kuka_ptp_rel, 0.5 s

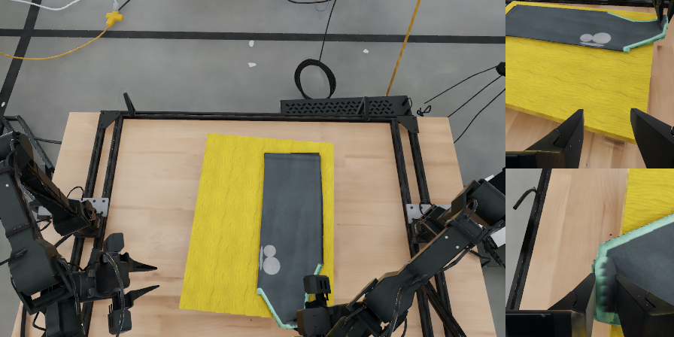R joints 42 102 70 -26 22 30, -245 -95 134, -5 62 -78, 100 9 1, 12. L joints -62 76 59 -55 -54 -66, -165 218 227, 22 -81 -55, -97 -24 -3, 33. Camera -286 8 1040, 42 1 -91, 2 -100 0

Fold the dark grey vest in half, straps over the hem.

R: PTP_REL {A1 -9.00, A2 -12.57, A3 5.24, A4 -11.72, A5 -10.83, A6 -1.36}
R: GRIP(0.0)
L: GRIP(34.1)
